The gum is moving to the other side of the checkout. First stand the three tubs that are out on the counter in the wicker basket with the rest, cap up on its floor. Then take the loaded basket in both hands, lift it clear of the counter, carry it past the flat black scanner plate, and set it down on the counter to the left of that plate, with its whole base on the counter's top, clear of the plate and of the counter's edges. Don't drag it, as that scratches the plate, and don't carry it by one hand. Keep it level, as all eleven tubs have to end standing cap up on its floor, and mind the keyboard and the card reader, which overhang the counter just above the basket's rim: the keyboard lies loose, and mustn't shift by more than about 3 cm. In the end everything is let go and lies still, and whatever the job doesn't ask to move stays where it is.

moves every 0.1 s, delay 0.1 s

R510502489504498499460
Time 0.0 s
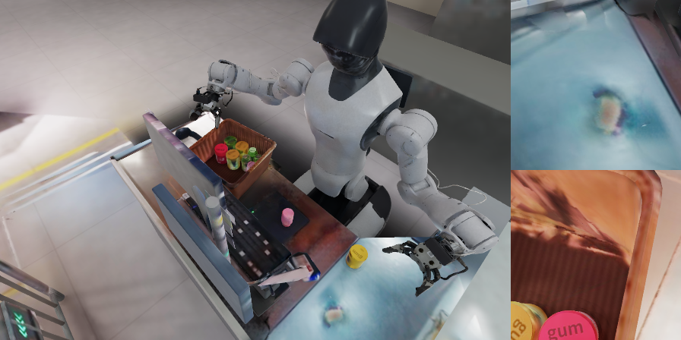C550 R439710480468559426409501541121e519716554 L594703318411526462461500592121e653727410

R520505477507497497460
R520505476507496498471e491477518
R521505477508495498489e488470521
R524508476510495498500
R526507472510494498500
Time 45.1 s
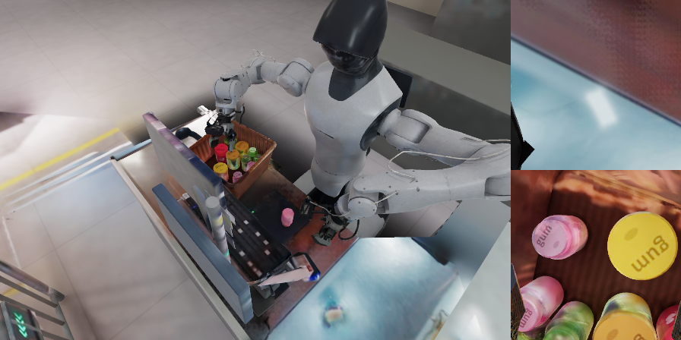C550 R463719453491580440407514533079e498689560 L551730368471596505535506594080e639634355

R518493483495489499500 L481512527498504494500
R519494480493489498500 L480512527498504493500
R519495481494490498500 L481511526498504494500
R519494481494490499500 L481511526498504494500
R521493478492488499500 L480512527498504494500
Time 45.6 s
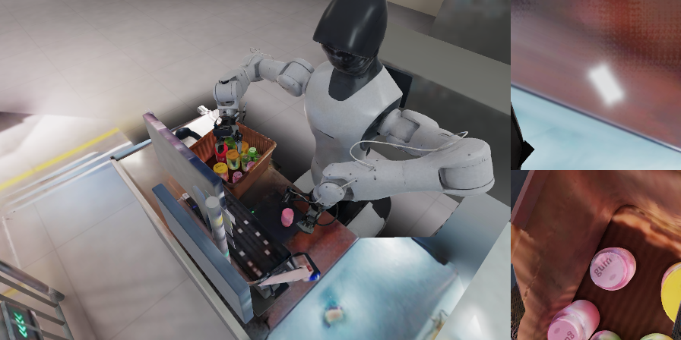C550 R471716444504573432403519515079e496685560 L542735379480598503540505591080e617630355

R519494481493490499500 L482511524499504495500
R520495481494490499500 L482511523499504494500
R524493478492488499500 L480512525498503494500
R518496483494491499500 L483509522499503496500
R517496484494491499500 L487511519499503496500
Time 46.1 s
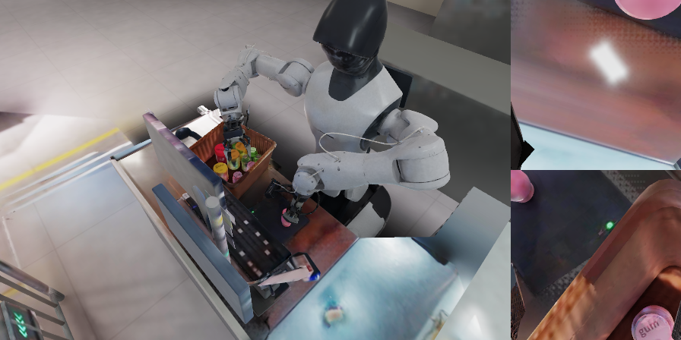C550 R482712433519562424403522493079e490677557 L533740392490600501546503589080e596631360

R519495482493490499500 L487513516499503495500
R518497484494492500500 L488512517500503495500
R510501492498495500500 L492507510
R509502494498496500500 L495507506
R509499492497496500500 L496509505499501499500
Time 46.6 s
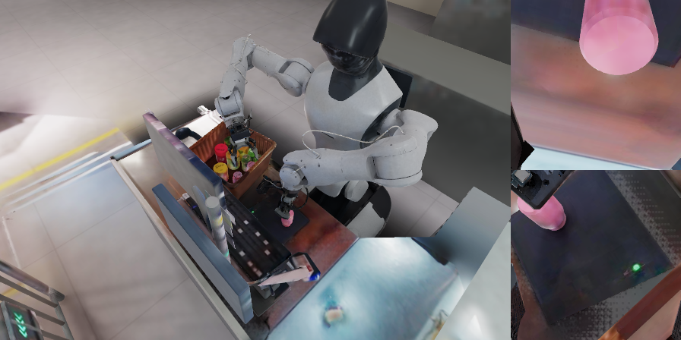C550 R490710426529553420405521479079e485664553 L527745399497600501550501587080e584635365

R510500493497495500500 L497509506
R507500494498496500500 L497508504500501498500
R505501494498497500500 L497506503
R505500495 L498505502
R505500497499498500500 L499504502
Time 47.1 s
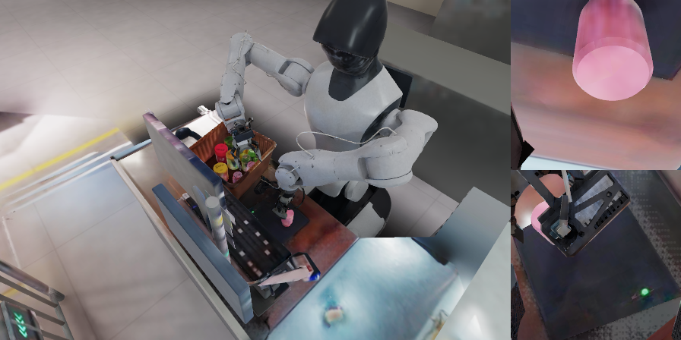C550 R493709422534548419406520472079e482658549 L526749401499600500551501586080e580638367

R504499496 L498504502499500499500
R504499496498498500500 L498504502
R504499496498498500500 L499504502
R502500498 L500503501
hold
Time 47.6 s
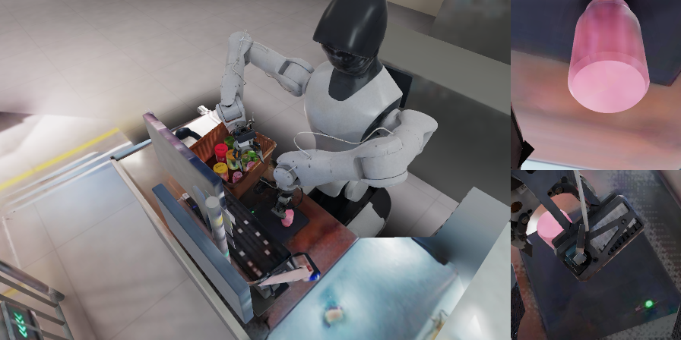C550 R495709420537546419407519469079e481656547 L525750402500600499551501586080e578639368

hold
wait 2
L505509497
L510515495
L513515495
L508513498
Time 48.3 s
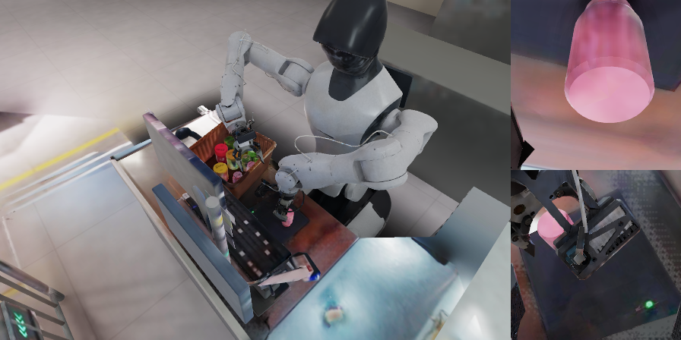C550 R495709420537546419407519469079e481655546 L527754401499600499551501586080e578641367

L504512499
L503511499
L502509499
L502508499
L502507499
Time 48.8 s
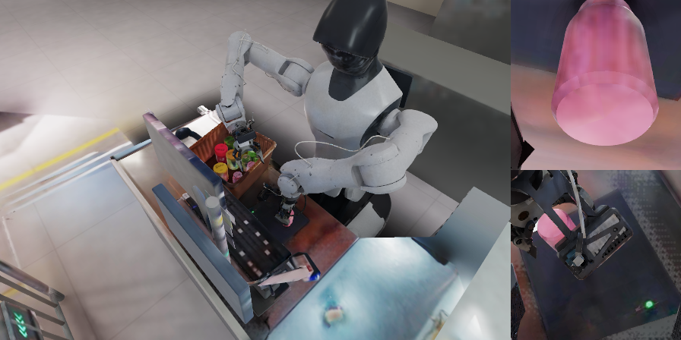C550 R495709420537546419407519469079e481655546 L529760400500600499551501586080e578644367

L501507499
L501507499
L501505499
hold
Le497497503
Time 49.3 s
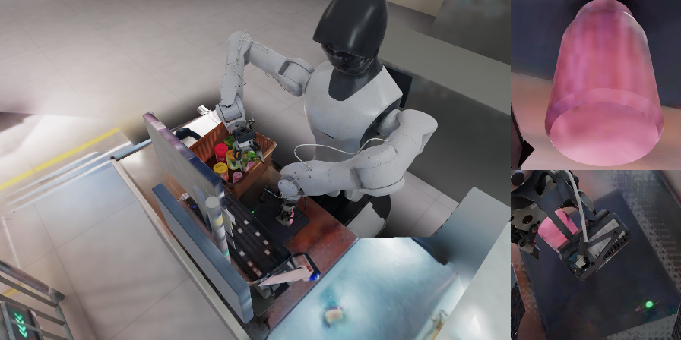C550 R495709420537546419407519469079e481655546 L530762400500600499551501586080e578645366

Le497497503
hold
hold
hold
L500499500500500499460
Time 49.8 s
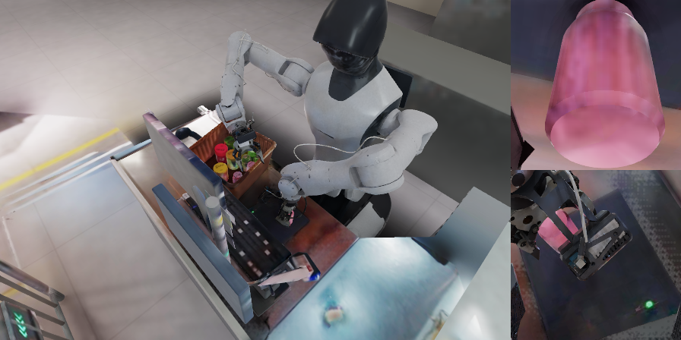C550 R495709420537546419407519469079e481655546 L530763400500600499551501586080e577645367

L500499500500500499460
L500500500500500500460
L500500501500501500460
L500500501500500500460
L500500500500500500460
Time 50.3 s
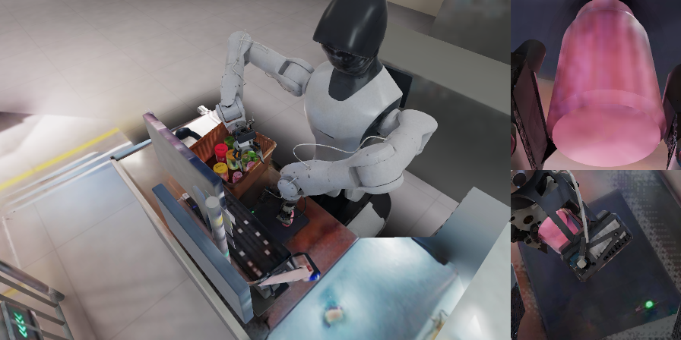C550 R495709420537546419407519469079e481655546 L530763400500600499551500586052e577644367

R504499497498497502500 L500485500
R507498494495495504500 L500470500
R506499495496495503500 L498469500
R507500495496495503500 L498474500506502506490
R508499492494494505500 L500475500512503510490
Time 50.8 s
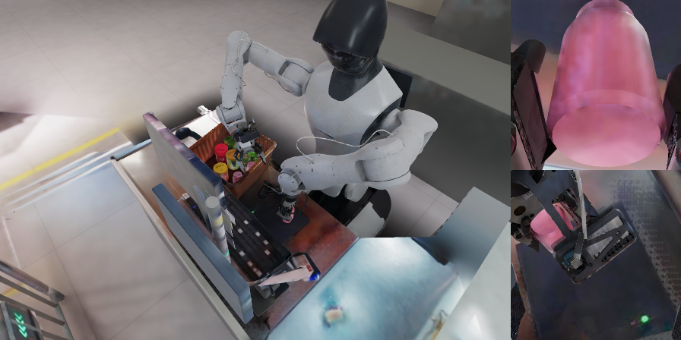C550 R497707418540543419408513462079e480653544 L529753400499600501552500585052e582639366

R511499492493493506500 L500476496513502512490
R511499492493493506500 L500478496514502513490
R510499492493494505500 L501480494514502513490
R509499492493494505500 L502481491514502512490
R510499492493494505500 L502481491514502512490
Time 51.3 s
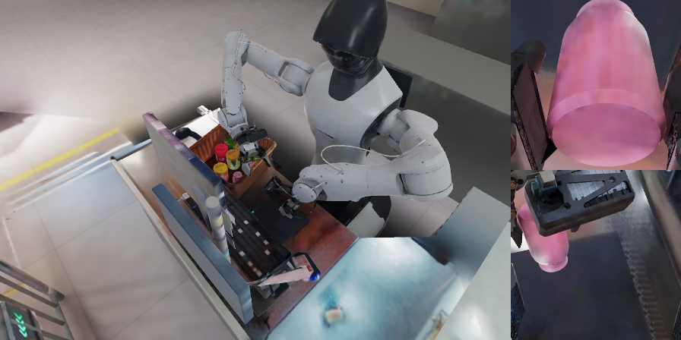C550 R502706414545536418413498450079e477651538 L529742398479594526558490581052e602637356

R510499492493494506500 L502481489513501513490
R510499492493494506500 L502482489513501513490
R509499491492495505500 L503483489514501513490
R509499491492495505500 L502483488514501513490e537521493
R510500492492495506500 L502483487513501513490
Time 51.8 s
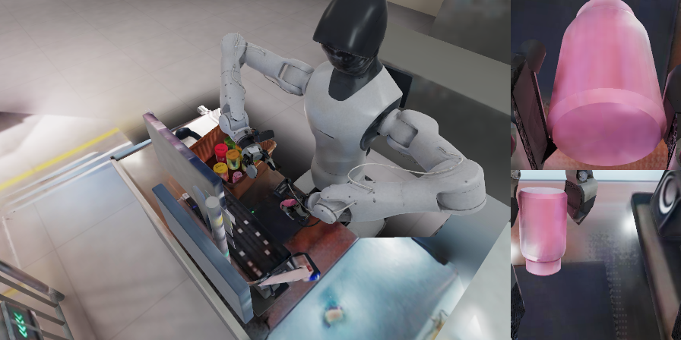C550 R507705409551529419420481443079e474651532 L530732394461577550565485575052e621643350

R510499491492495506500 L501482488513501514490
R510499491492495505500 L501482488513500514490
R510498491492495505500 L501482487513500514490
R510499492492495505500 L501482487513500514490
R510498492491495506500 L501483487513500513490
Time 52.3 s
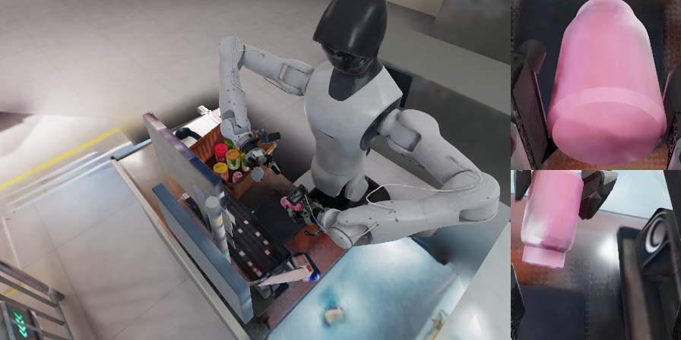C550 R512703405555522420428464440079e472651525 L531722389446551567571485569052e634652348

R510499492491496506500 L502483488513500513490e503507500
R510498491491496505500 L502483488512500514490e499505499
R510498491492496505500 L503485488512501514490
R506500495495498503500 L502492492507500507490
R506500496495498502500 L501494493506500506490
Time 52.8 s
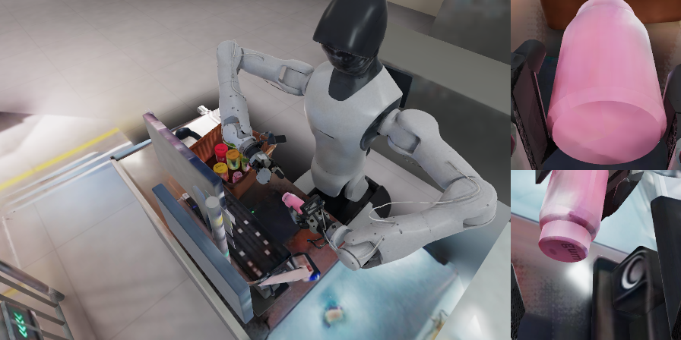C550 R517702401559515421437448442079e470651518 L532713383438521576575487565052e635657348

R506499495495497503500 L501488494508500509490e491500499
R506499494495497503500 L501491493508499508490e488497498
R503499496497499502500 L501497496503500504490
R503500498497500502500 L500496496503500504490
R503499497497499502500 L500494497504500505490
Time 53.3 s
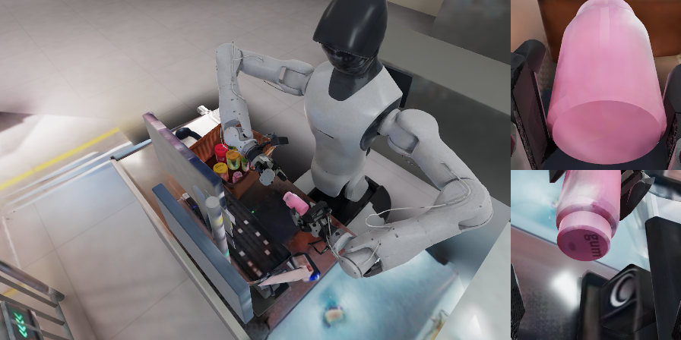C550 R519701399561512422441441444079e470652515 L532709381437505577576489564052e632658348

R504500497497499501500 L501495497504500504490e489494499
R502499497497499502500 L501495497503500504490e486491499
R502500498 L501497497502501503490
R502499497497499501500 L500496497503500503490
R503499498497499501500 L500496498503500503490
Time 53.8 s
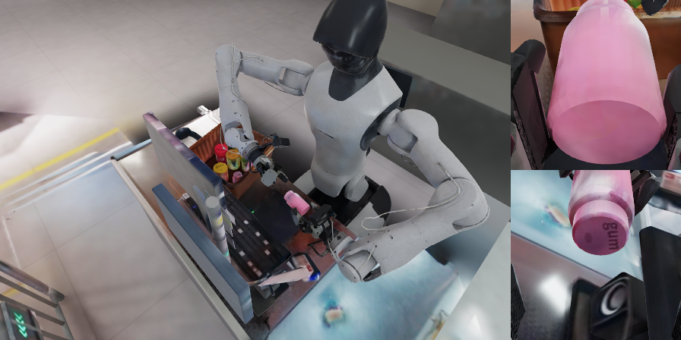C550 R520701398563510423444437446079e470652513 L532706379437495577577490563052e629657347

L500498499e491495500
Le491493500
hold
hold
hold
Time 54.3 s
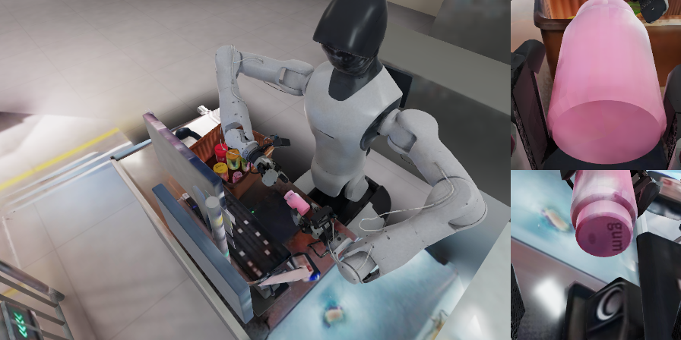C550 R521701397563509423444436447079e469653512 L532706379437492577578491562052e626656347

hold
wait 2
R503503492500500500489
R507506485500500500489
R510508481500501500493
R510508482
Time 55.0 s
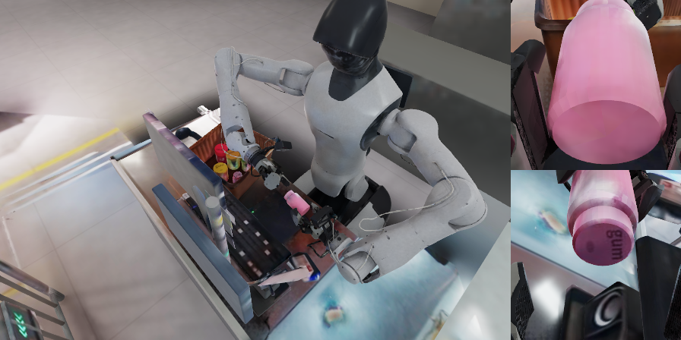C550 R522702393563509423444436448070e469653508 L532705379437492577578491562052e626656347

R509507485
R505504490
R505502492
R504502492
R504502493
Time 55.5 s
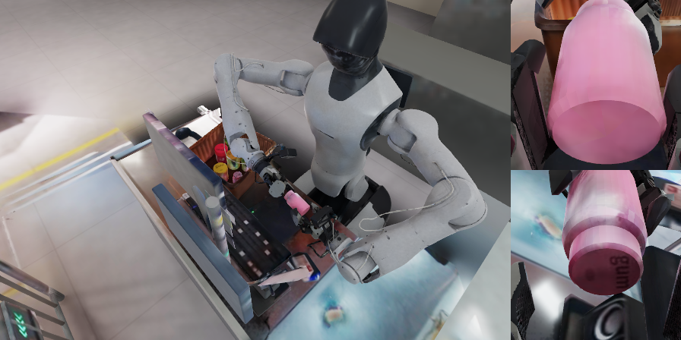C550 R526704387563509422444436448069e469655500 L532705379437492577578491562052e626656347

R503501494
R503501495
R503501495
R502501495
R502501495
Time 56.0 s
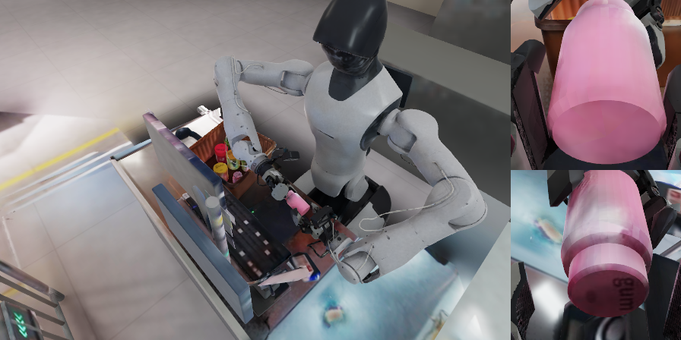C550 R528705385563509423444436448069e469655497 L532705379437492577578491562052e626656347

R501501496e502495493
Re502494495
hold
hold
R498500500
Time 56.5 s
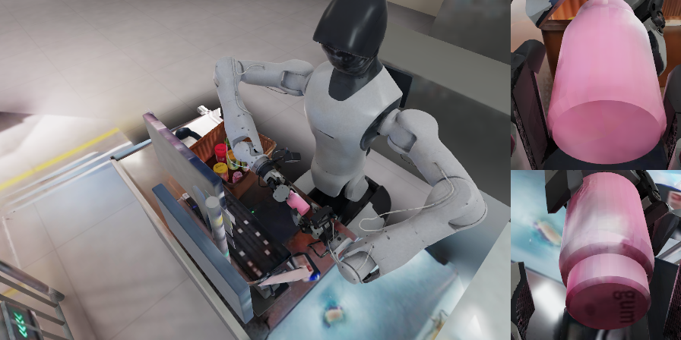C550 R529705384563509423444436448069e470654495 L532705379437492577578491562052e626656347

R498500500
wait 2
R499500500500500500460
R499500500500500500460
R499500500500500500460
R500501500500500500460
R500501500500500500460
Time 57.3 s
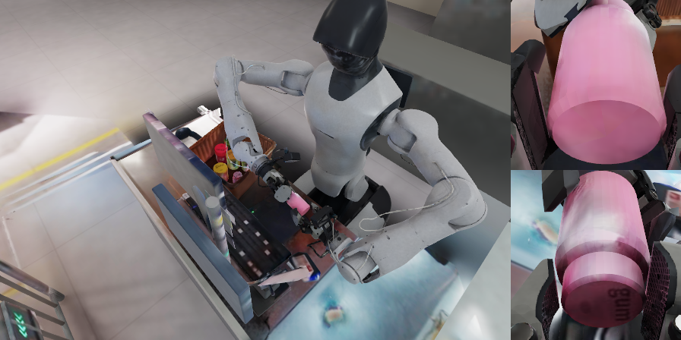C550 R529705384562509422444436448043e470654495 L532705379437492577578491562052e626656347

R500501500500500500460
hold
R500501500
R500500501
R500500501
L500500500500500500529
L500500500500500500529
L501500500500500500524
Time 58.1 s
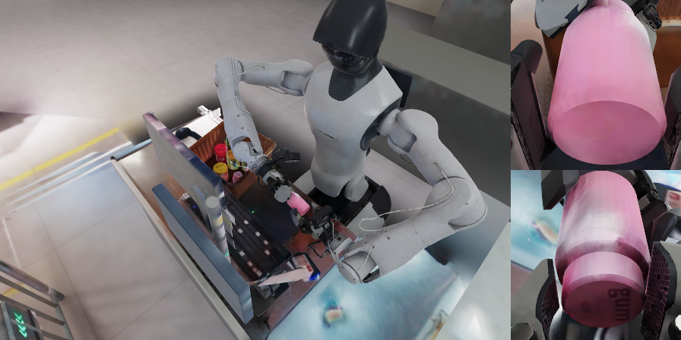C550 R529705384563509422444436448043e470654495 L532705379437492577578491562073e626656347

L501500500500500500506
hold
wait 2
R490499511502500502490 L503501497
R480499522504500503490 L506502494
R477498521503501503490 L506502493
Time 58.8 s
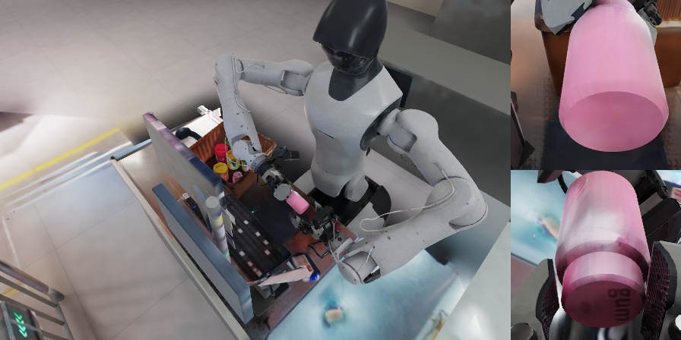C550 R527705387563511423445436446043e470652498 L533705378437492577578491562079e626656347

R477498521506501504490 L506502493e498494500
R476500524509501506490 L506502492e497493500
R471499525509502508490 L506503492498500498500
R481498515505501505490 L503503496
R482497514505501504490 L503502496499499498500
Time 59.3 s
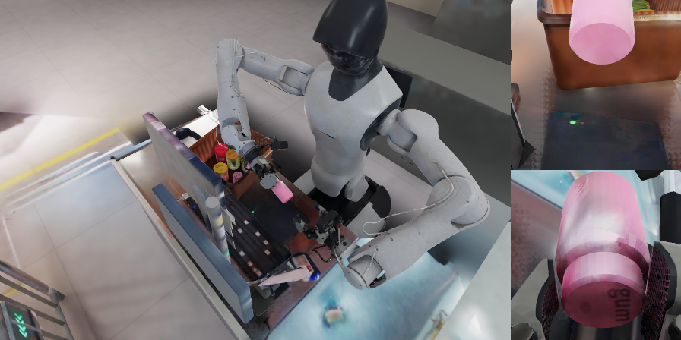C550 R516706399561527425451439438043e471646513 L536705375437492577577491563079e627655348

R478501521509500506490 L504502495498498497500
R471500524509501508490 L505501493498498497500
R481498514504501505490e504500520 L503500496
R481499514505502504490e504502520 L502502498497498495500e504487502
R477501521509501506490 L503503498494496491500e508479504
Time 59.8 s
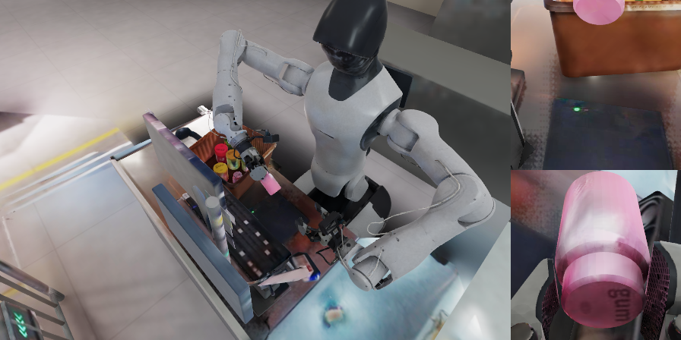C550 R506706408557542430456443430043e474643523 L537706372434498575575490565079e630652348

R472499524509501508490 L503500497493495491500
R481497513504501505490 L502499498496497495500
R481498514505501504490 L503499499497497495500
R477502521509501506490 L503502498495496492500
R471500524509502508490 L503500497494496491500e503474508
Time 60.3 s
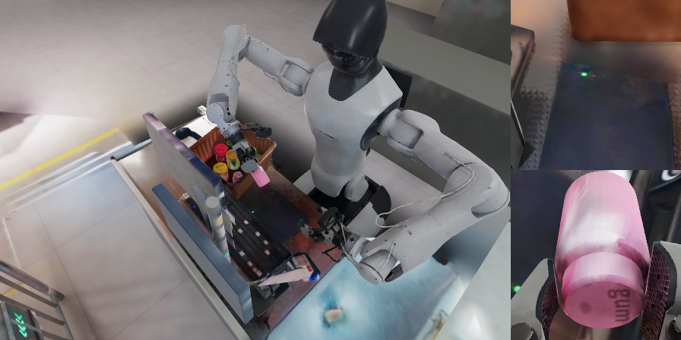C550 R495708420551559438462451421043e477641531 L538707371430516569568486572079e634643350

R481498514505501505490 L502499499496498495500e496479506
R481498513505501504490 L502501499496497494500
R477501521509501506490 L503503498495495491500
R472501524509502508490 L503501498494495491500
R482499514505501505490e508482500 L502500500496498495500
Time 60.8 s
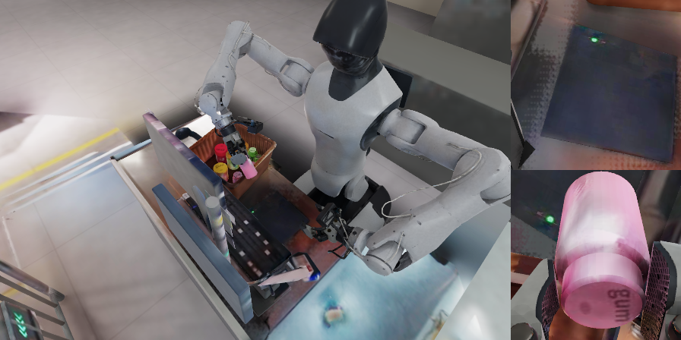C550 R486708429545572446466458416043e480639536 L539708369428529563561484578079e635634354

R482499514505501504490e509477496 L502501500496497495500e495481508
R476502522509501507490 L502504499494495492500e494476511
R471501526510501509490 L504503499493495490500
R483499515506501505490e509481494 L503501500496497495500
R483499514506501504490e510476490 L502502500496497495500
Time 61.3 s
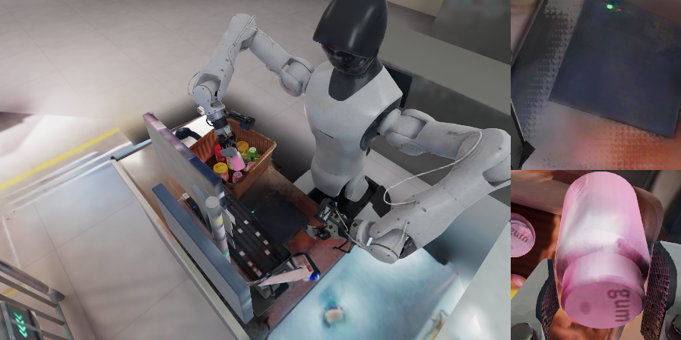C550 R475709439536582455468466412043e484633536 L540708369428543554553485583079e634624359

R476502523510501507490 L502504499495495492500
R470501526511501509490 L503503499494495491500
R483499515506501505490 L503502500496497495500
R483500515505501504490e511478486 L502503500496497495500
R478502522508501506490e514473481 L503504499495495492500
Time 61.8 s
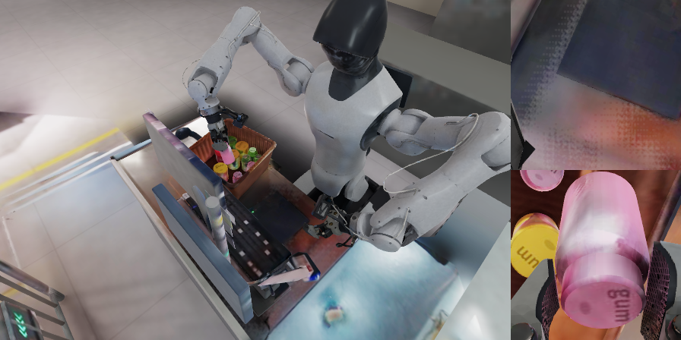C550 R466709448528590466470474408043e487625533 L541710368429554545545486588079e632616364

R470502529512502509490 L503504500493494491500
R482499516507501506490 L502502501496497494500
R482500516506501505490e510484484 L503503502496497494500
R477501522509501507490e511481478 L503505499494495493500
R471501529512501509490 L503504501494494492500
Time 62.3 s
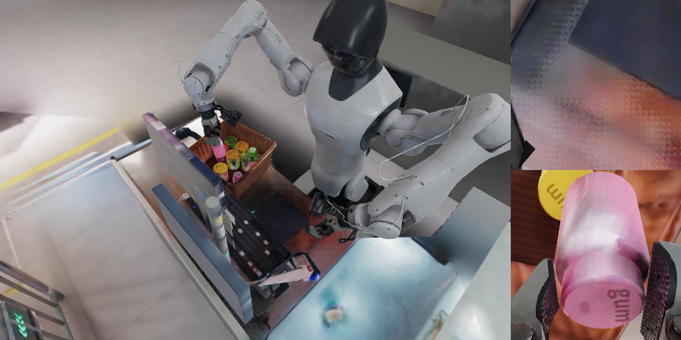C550 R455710459517596478471484406043e492616526 L541711368433566533536490593079e629609371

R483501516507500505490 L502502501497496495500
R484505516507501505490e507488478 L503503501496497495500
R481508520509501507490e508486471 L503505499494495493500
R479508522511502508490 L503504501495495493500
R488505513507501504490 L501502502497498496500e499496506
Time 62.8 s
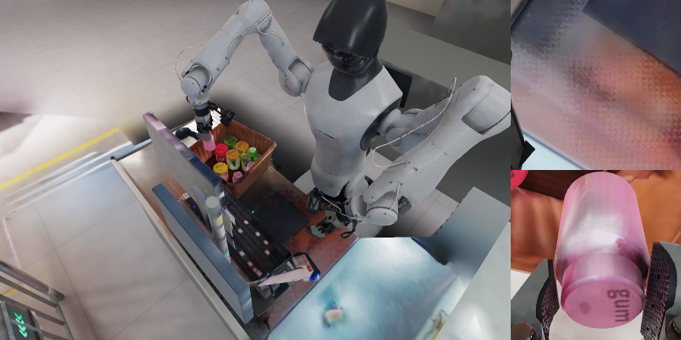C550 R445712469505600493472495404043e496610517 L542713367438576521526495596079e624603378

R495510506503500502490 L501502501497498497500e501497504
R497514503502500501490e501497480 L501501500498497497500
R499515503502501500490e502497477 L502501501498498497500
R498512505504501501490 L501501500498499497500
R498509503 L501501501498499498500
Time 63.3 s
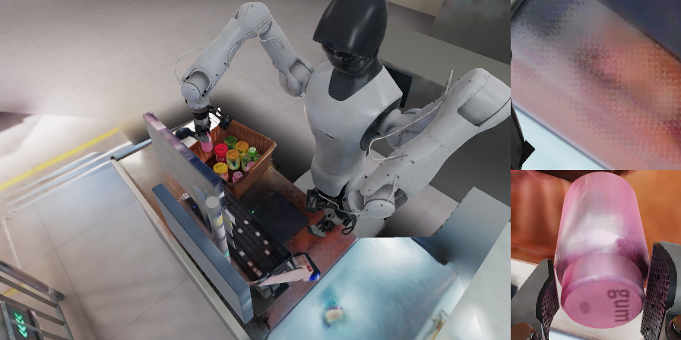C550 R442717471502600498471499404043e496609510 L543714367441580515521498598079e623601381

R500508502 L500501500498499498500
R500507501501500501490e501499490 L501501501
R500507501e502499488 L501501500499499499500
R499506503 L501501500499499499500
R498506502 L501502501499499498500
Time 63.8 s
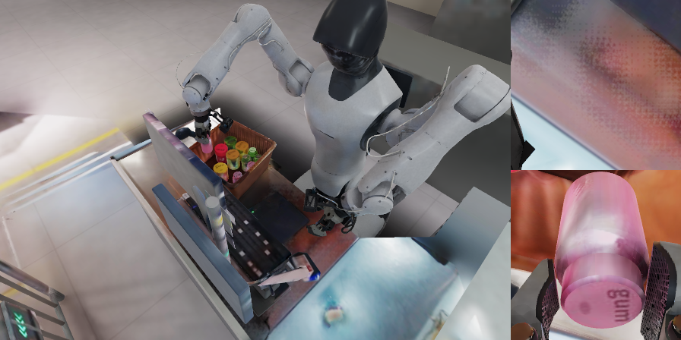C550 R442721472501600500471500404043e495610506 L543714367443581512519500598079e622600383

R499505501
R500502501
R500501500
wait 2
R499515500
R500529500
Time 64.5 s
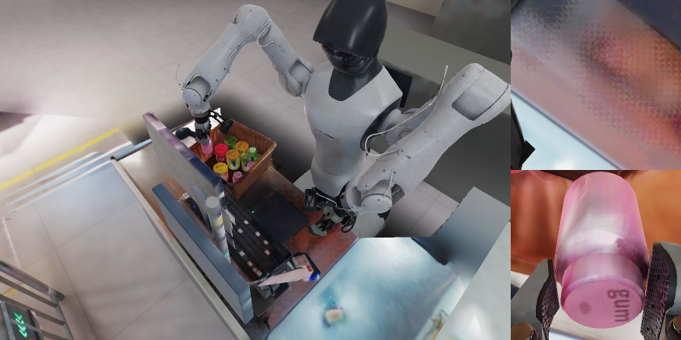C550 R442723472500600500471500404043e494611505 L543714368444582511519500598079e621599383

R503538501
R503539500
R503532500
R502532500
R500531499e483520500
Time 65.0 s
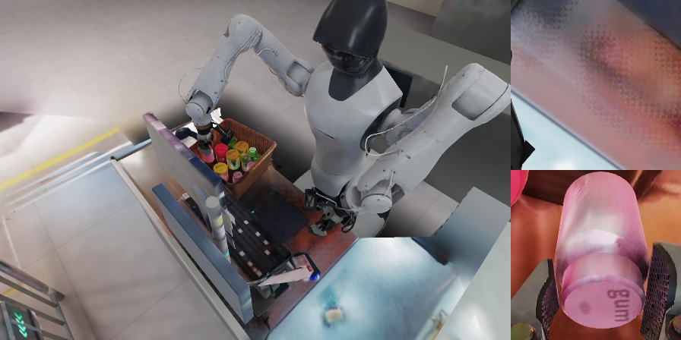C550 R442739472500600500470500404043e487618503 L543714368444582511519500598079e621599383

R502529500e484519502
R502519499
R501516499
R499514499
R500514500
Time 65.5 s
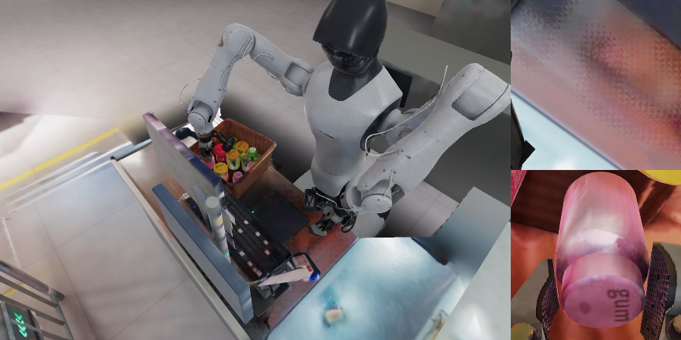C550 R442750472500600500470500404043e481625503 L543714368444582511519500598079e621599383

R500511499
R501509499
R500507499
R500506499
R500506499
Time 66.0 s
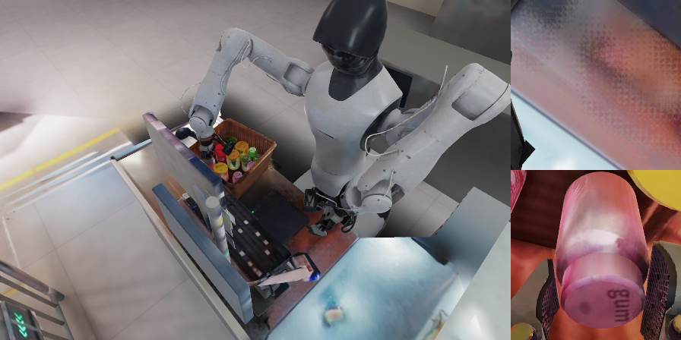C550 R442755473501600500470501404043e479628502 L543714368444582511519500598079e621599383

R500506499
R500506499
R499504498
R500502498
R500500499
